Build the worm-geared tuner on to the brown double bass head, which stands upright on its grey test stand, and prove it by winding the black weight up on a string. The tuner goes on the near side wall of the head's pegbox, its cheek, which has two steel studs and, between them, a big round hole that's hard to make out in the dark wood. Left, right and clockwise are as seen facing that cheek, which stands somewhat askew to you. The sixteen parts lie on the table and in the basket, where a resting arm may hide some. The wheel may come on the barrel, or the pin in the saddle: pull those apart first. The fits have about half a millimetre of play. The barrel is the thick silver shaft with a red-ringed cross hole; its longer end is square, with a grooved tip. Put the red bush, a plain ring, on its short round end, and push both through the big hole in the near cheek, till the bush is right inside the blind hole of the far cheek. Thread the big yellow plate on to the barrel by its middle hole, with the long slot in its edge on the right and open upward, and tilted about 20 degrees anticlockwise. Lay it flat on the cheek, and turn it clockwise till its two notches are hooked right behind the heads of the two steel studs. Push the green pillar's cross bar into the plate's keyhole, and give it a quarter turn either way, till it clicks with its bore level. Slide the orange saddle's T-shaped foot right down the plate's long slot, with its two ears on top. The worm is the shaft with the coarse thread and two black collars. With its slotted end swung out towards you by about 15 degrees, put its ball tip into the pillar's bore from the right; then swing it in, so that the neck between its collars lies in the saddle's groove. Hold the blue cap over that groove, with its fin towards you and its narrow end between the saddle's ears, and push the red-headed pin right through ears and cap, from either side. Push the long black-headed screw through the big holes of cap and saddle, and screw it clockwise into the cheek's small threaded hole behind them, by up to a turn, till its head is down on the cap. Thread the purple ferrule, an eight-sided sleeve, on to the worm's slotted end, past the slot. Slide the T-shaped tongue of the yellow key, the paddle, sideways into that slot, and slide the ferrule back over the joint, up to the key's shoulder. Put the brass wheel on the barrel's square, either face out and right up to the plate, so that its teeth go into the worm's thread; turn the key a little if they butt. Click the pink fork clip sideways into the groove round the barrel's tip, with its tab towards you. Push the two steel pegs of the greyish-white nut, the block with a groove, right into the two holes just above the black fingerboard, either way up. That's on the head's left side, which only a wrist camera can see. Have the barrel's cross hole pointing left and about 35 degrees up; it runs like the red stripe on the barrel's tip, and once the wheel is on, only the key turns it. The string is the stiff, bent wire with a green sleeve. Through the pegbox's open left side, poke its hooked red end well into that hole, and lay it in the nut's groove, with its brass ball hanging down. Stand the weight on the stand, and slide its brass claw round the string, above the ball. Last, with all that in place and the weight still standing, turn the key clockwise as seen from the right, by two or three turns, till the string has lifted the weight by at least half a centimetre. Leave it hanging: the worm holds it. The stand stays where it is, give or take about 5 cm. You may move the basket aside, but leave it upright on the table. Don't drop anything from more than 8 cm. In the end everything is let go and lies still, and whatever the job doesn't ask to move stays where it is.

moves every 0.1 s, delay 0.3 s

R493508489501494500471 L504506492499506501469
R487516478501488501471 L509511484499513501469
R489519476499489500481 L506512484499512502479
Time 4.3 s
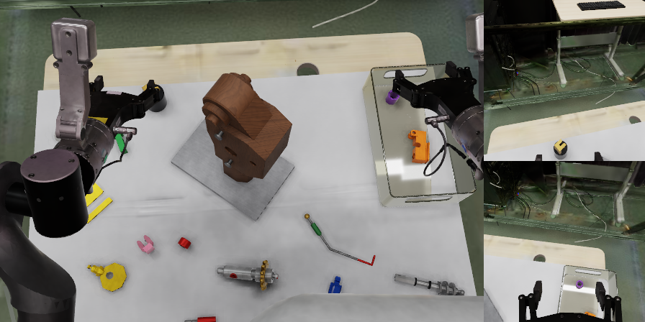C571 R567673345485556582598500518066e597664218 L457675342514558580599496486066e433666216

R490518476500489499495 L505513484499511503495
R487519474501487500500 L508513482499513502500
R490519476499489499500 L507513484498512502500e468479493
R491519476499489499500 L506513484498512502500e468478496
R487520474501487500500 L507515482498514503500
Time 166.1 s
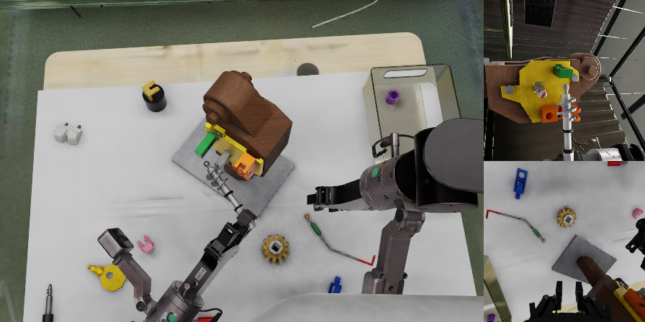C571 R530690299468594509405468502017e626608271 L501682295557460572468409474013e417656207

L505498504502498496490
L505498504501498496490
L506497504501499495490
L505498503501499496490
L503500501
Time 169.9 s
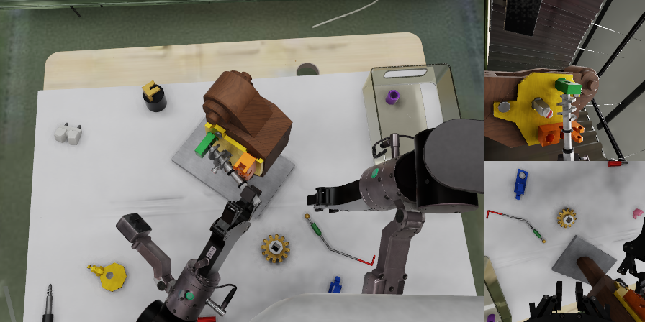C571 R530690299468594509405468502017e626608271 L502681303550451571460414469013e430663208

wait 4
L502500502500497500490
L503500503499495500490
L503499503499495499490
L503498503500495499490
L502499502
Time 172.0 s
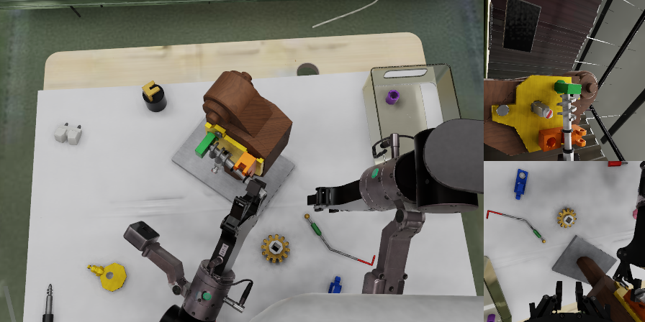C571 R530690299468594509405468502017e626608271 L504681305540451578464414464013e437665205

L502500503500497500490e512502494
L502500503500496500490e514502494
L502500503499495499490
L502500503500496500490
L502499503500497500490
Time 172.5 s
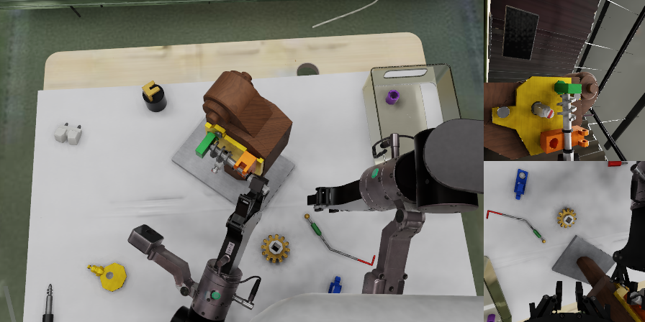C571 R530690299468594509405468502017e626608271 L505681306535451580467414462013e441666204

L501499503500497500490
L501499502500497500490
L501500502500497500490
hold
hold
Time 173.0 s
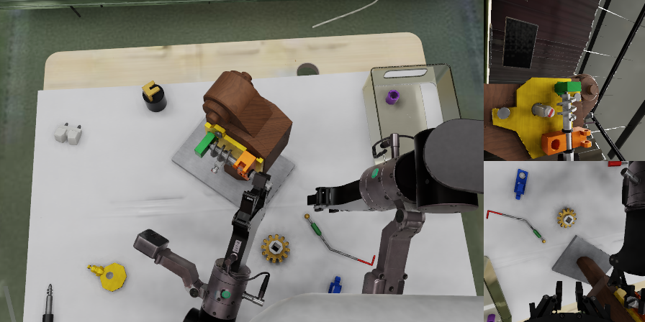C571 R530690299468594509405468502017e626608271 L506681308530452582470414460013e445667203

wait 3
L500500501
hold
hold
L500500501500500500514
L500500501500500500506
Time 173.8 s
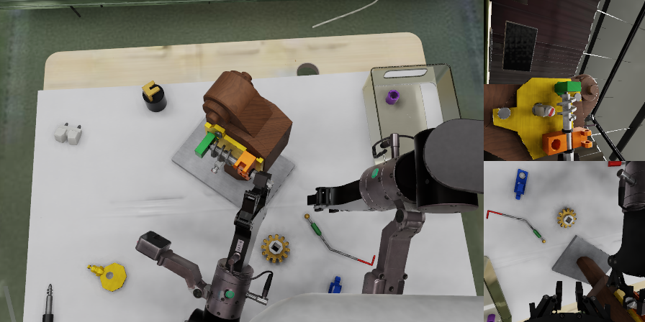C571 R530690299468594509405468502017e626608271 L506681308528452583470414460013e447667203

hold
hold
hold
hold
hold
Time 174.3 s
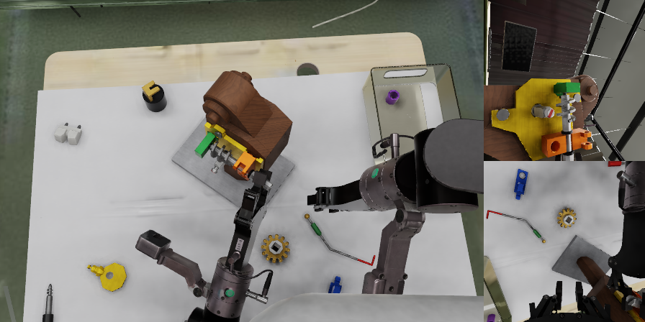C571 R530690299468594509405468502017e625608272 L506681308528451583470414459019e446667202

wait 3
R502491507502500496500 L497506489
R503481515504500492500 L493512479499500500500
R500474520506500492500 L496517479492503503500
R500474520506500492500 L501516483485505505500
R500484513504500495500 L504509487484506504500
R498494506e495484506 L507506491484506504500
Re498483504 L508505493484506504500
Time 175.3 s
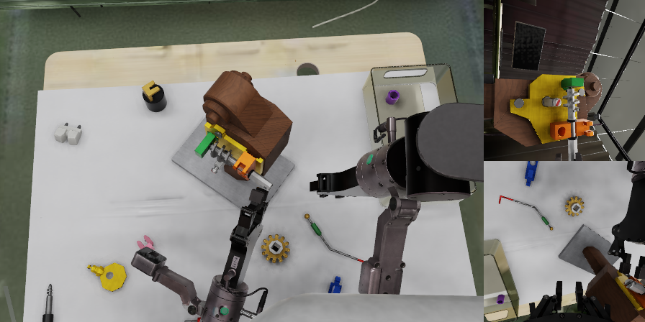C571 R532681305481597515402481501017e622604276 L506688301534466588473407474019e441663196

R501499502 L508505492484506504500e486486482
L508506491484506505500e488486484
L507506492484505505500
Re498489502 L507505492484505504500
Re498487502 L508505492484506504500
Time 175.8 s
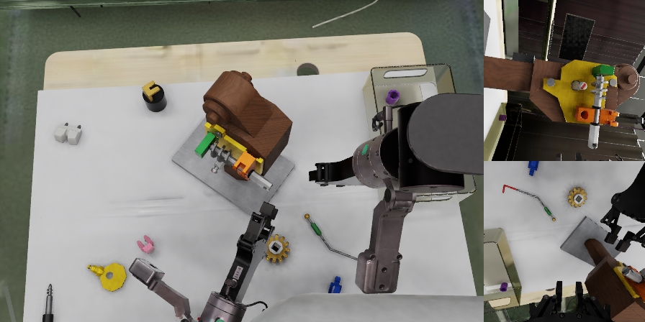C571 R532680306482597516402481500017e620599278 L510693297544495589479402505019e433657189

R501499502 L508506492484506504500
L508505492484505504500
L508505492484505505500
L509505493485506504500
Re499490501 L509505494485506504500
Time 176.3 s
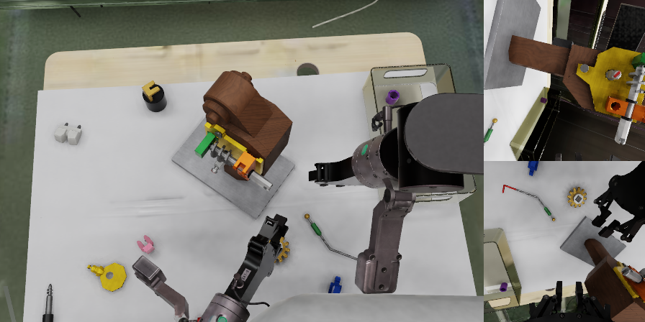C571 R532680306482597516402481500017e619596279 L514699293552527581489408538019e428653186

Re498489501 L509505494485506504500
R502499501 L509504494485505504500e508509508
R501500501 L509504495485505504500e512512510
L510504496484505504500
L509504497485505504500
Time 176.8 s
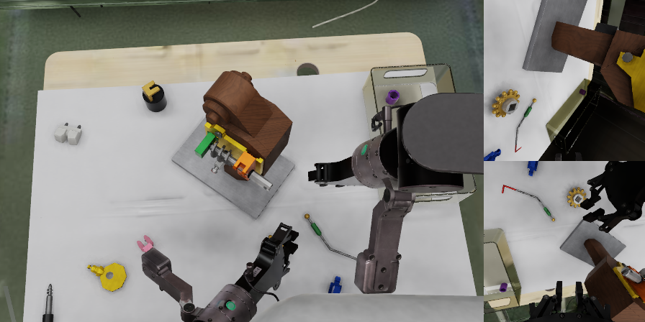C571 R532680306482597516402481500017e619594279 L519705287557555561503425566019e428655190

Re499492501 L510503497485505504500
Re498491501 L510505496485505504500
L511506496485506504500
L511508495484506504500
L511508496485505504500
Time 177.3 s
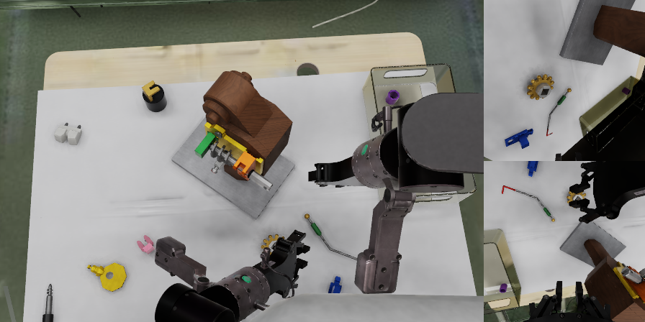C571 R532680306482597516402481500017e618592279 L524710281556577531517453587019e436663201

L511508494485505505500
L511509493484505505500
L512510493484506504500e502504548
L510511496490504503500e493501542
Re498493501 L502514502496503504500
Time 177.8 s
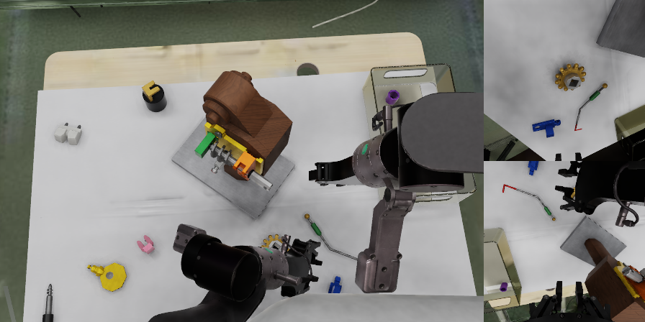C571 R532680306482597516402481500017e618591280 L530716275552586498529484594019e442668215

Re498492501 L503512498497501502500
L504508498498501501500
L504506498498501500500e495498514
L503506499498501500500e493497517
L499508502499501502500
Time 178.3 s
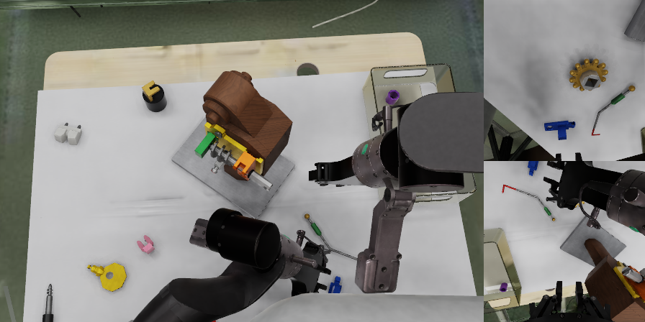C571 R532680306482597516402481500017e618590280 L532721274548587489533494594019e443669226

L502507500498501501500
L503505499
L501502500
hold
hold
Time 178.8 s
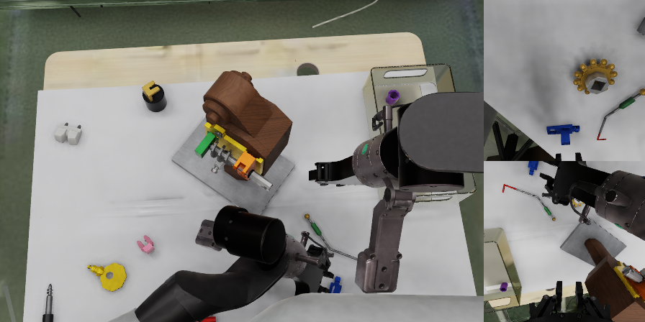C571 R532680306482597516402481500017e618590280 L533724273548587485534498594019e443669230

hold
L506508499
L511517496501499501500
L508512495
L507511494
L508513497
L508513495
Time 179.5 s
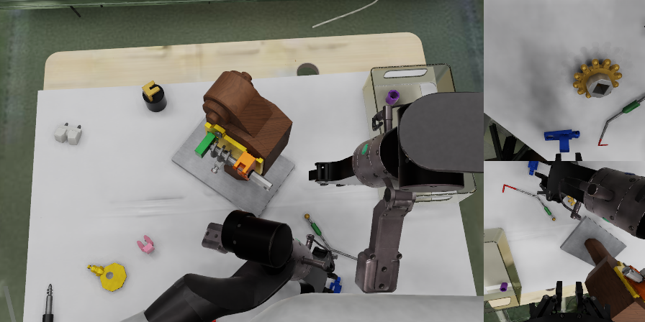C571 R532680306482597516402481500017e618590280 L536728272547587486534497594019e445669229

L505507497
L503506498
L504507498
L504507498
L504507498
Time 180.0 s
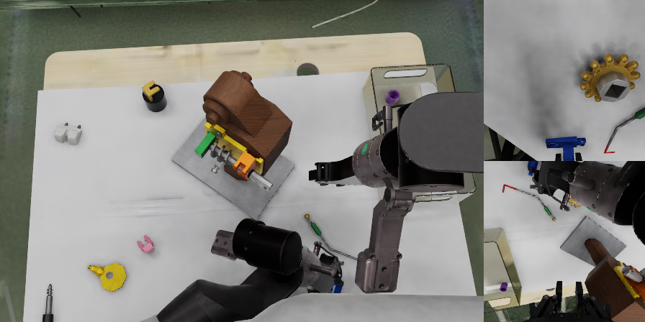C571 R532680306482597516402481500017e618590280 L539733271547587486533497594019e448670229

L503507499
L503507498
L503505499
L502502499
hold
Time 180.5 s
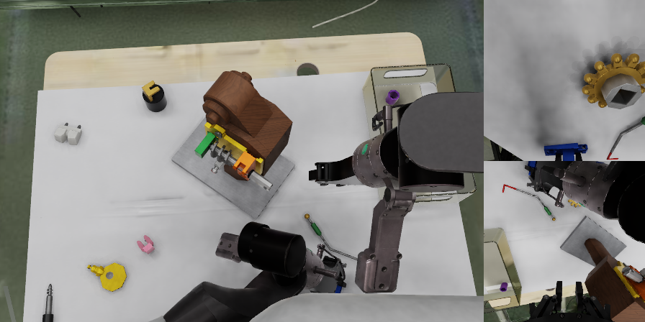C571 R532680306482597516402481500017e618590280 L541737270547587486533497594019e449670229

L499501500501500501481
L499501500501500501481
L500500500500500500486
L500500500500499500486
L500500500500499500486
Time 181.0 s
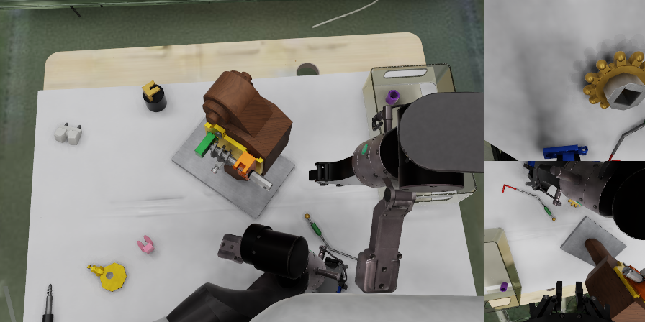C571 R532680306482597516402481500017e618590280 L541737270547587486534497594015e450670228

hold
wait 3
R498505495497507501512 L498489501500501500490
R497510491495514502512 L496478501501501500490
R495512489495514502509 L484479507506505498490
R493511488495513502500 L472485509508509496490
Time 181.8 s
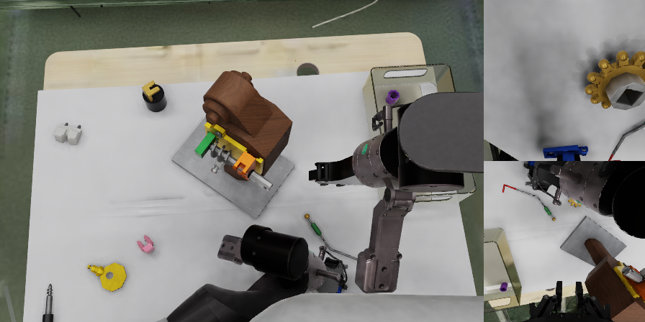C571 R532682305482597515402480509024e617591280 L541734270547587486533497594015e447669228

R493509489496510502500 L469492509507507497490
R492510489496510501500 L469493508508507497490
R489512487496511501500 L467493508509509496490
R489511488496510502500 L467495508508508497490
R489511487496510502500 L468494508508508497490
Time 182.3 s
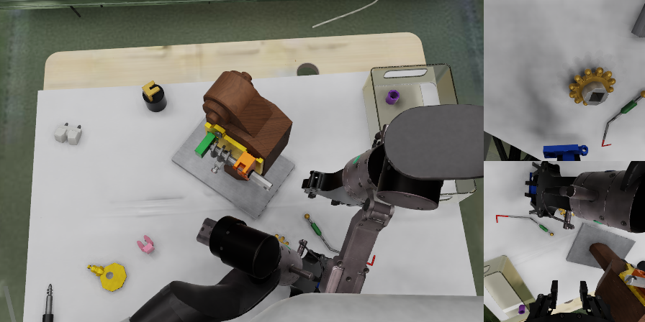C571 R529686301482598512407479530029e615595282 L530728273550586491544484589015e436667227

R488512487496511502500 L467492507508509496490e474488489
R487511486496510502500 L466492508508508497490e477488487
R487511486496510501500 L467491507508507497490
R486512486496511501500 L466489507508508497490
R486513486496511502500 L464489506508508497490
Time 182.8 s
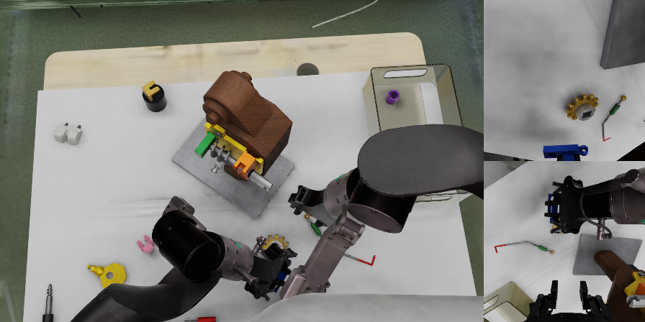C571 R524692295482598510416479550029e611601285 L513725277555584495556468577015e421661223

R487512486496511502500 L465488506508508497490e478482488
R487512486496511502500 L465488505507508497490e482483487
R486512486496510502500 L466487506507508496490
R491508490497506501500 L478493504505504499490
R491508491497506501500 L478493504505504499490
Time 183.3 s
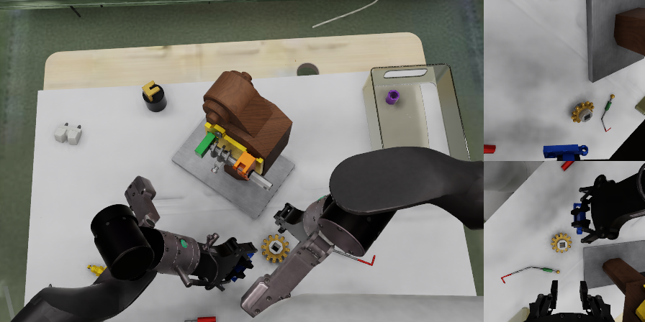C571 R517699287481598507430482569029e605611287 L495718280561579498564452560015e409651218

R488510490497510502500 L474487503506507496490e488485491
R486512486496511502500 L465486506507508498490e486481491
R491507490497506501500 L479492503504504499490
R491507490497506501500 L478492503504504499490
R488510489496510502500 L473486502506506497490
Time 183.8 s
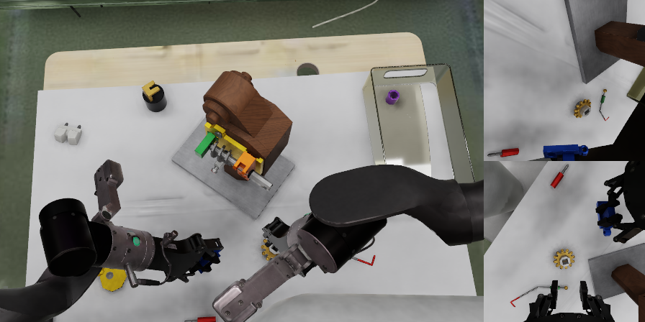C571 R512703283480598505441484579029e602619287 L483712281564577500567444548015e402643215

R486513485495511502500 L465485505507507498490
R491508490497507501500 L478493502504504499490
R490508489497507501500 L479492503504503499490
R487510489497510502500 L474485502506506497490
R485513484495511502500 L466483504507507498490e483466504
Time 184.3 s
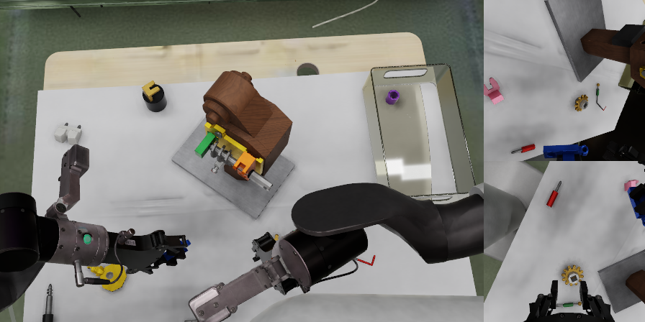C571 R508708278479598503453487587029e598629284 L471706283567574501569437536015e395633214

R491508489497506501500 L479491502503504499490e485469509
R490508490498507501500e486490513 L477492500503504500490
R486511489498510501500 L473485502506506498490
R484514488497511500500 L467482504506506498490e494482498
R491509493498506500500 L480490503503503499490e493480504
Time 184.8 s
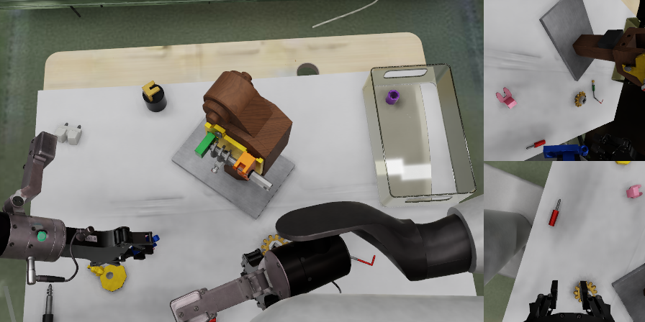C571 R501713271476597500470492595029e593637282 L458698284571571501569430521015e390622214

R487511489498507501500 L492498500
R481515484497511501500e484520490 L499501498
R479515480496510502500 Le495484509
R484515487497507502500 Le494479512
R489515490497505501500 L498501497
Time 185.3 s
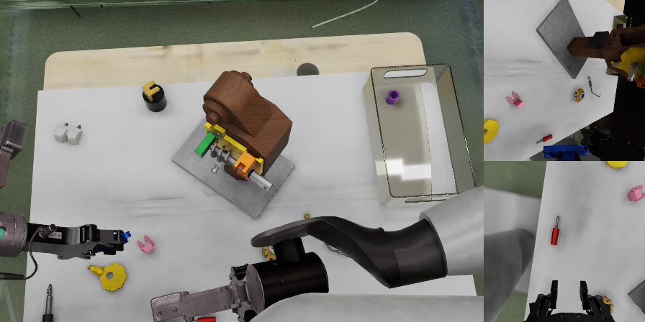C571 R495718266476597500485496599029e587639283 L452695284572570501569429515015e388616214

R491513494498504500500e489499503
R493510495498503501500e489493508 Le497486509
R496508500 Le497483512
R497508499500501500500
R496507497
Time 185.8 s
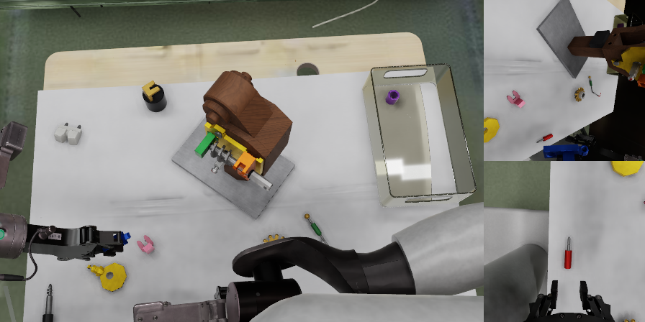C571 R488725261474597499494500600029e580645279 L452695285572569502568429515015e387610217

R496507497500502500500e490492508
R496506497e489489511 Le499493506
R498505502 Le499492506
R499503500
hold
